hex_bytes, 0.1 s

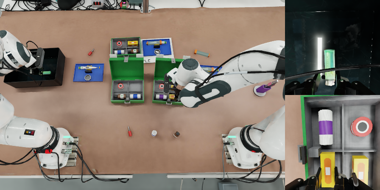R 198 996 356, -2 100 -7, 9 7 99, 28. L -684 991 539, -1 100 0, 5 0 -100, 35. Camera 1034, -1 94 35, 100 1 0

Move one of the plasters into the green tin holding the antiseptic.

82B806760800800800FFF8018017348008008009D4
